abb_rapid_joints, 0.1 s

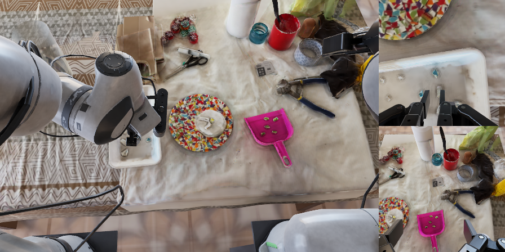R joints -3 -64 -6 -161 -1 125 -8, 350 -344 400, 48 2 -87, 1 -100 -1, 88. L joints -22 1 -7 -158 3 159 63, 338 113 56, -1 1 -100, -100 9 1, 19. Camera -3 -2 863, 41 -5 -91, -6 -100 2
T_ROB_R: MoveAbsJ [-3.4,-64.0,-6.2,-160.6,-1.1,125.0,-8.0], vmax, fine, tool0;
T_ROB_R: g_MoveTo 88.4;
T_ROB_L: MoveAbsJ [-22.0,1.1,-6.9,-158.4,2.6,159.1,63.1], vmax, fine, tool0;
T_ROB_L: g_MoveTo 19.0;

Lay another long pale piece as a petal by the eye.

T_ROB_L: MoveAbsJ [-21.4,2.7,-6.5,-160.0,1.3,162.6,65.7], vmax, fine, tool0;
T_ROB_L: g_MoveTo 19.2;
